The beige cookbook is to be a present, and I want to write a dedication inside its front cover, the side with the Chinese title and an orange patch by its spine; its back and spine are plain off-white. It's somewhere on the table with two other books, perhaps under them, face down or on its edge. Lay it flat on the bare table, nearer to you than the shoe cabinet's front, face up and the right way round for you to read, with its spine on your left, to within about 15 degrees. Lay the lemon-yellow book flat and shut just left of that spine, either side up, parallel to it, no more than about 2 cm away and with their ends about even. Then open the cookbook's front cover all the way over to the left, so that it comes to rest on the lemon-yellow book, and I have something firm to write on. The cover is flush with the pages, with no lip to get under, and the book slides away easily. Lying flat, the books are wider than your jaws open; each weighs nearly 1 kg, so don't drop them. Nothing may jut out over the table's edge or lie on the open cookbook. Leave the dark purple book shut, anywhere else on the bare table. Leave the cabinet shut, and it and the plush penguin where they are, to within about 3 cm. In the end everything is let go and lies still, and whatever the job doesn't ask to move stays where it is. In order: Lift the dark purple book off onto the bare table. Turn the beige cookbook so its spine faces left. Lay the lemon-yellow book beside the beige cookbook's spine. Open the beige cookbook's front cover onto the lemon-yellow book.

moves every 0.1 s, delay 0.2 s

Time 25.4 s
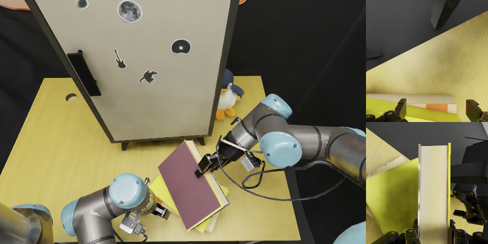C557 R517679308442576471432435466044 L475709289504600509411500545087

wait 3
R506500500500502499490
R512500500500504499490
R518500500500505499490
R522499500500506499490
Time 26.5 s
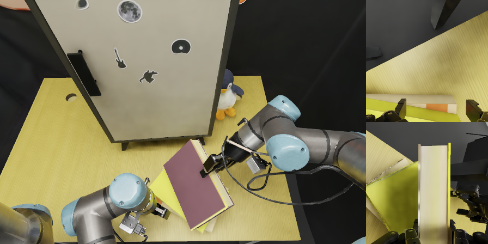C557 R522679308442577474429436469044 L475709289504600509411500545087

R525499499501506498490
R525499499501507499490
R525499500500507499490
R525499500500507499490
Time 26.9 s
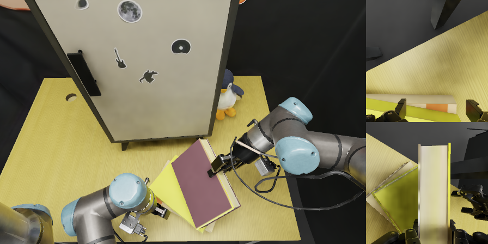C557 R527678307442578477427438472044 L475709289504600509411500545087

R525499500500506499490
R525499499500506499490
R525499499500506499490
R525499499500506499490
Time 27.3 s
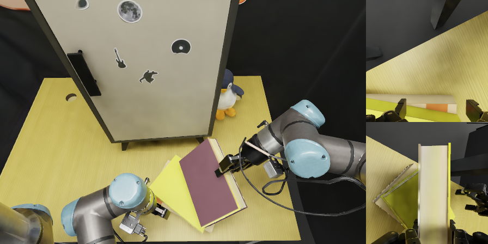C557 R534678307441579481425438476044 L475709289504600509411500545087

R525500499500506499490
R525500499500506500490
R525501500500506500490
R525501500500506500490
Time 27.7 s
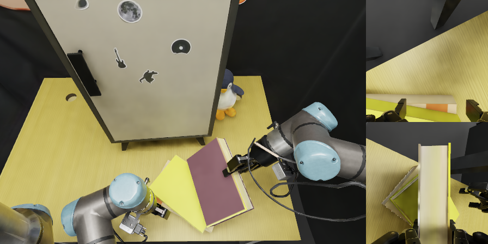C557 R540678307441579484423439480044 L475709289504600509411500545087

R525501500500506501490
R525501500500506501490
R525501499500507501490
R525501499500507501490
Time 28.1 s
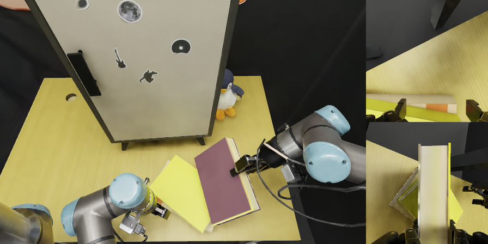C557 R546678307441579487422439483044 L475709289504600509411500545087

R525502499500506501490
R525502500500506501490
R525502500500506501490
R525502500500506501490
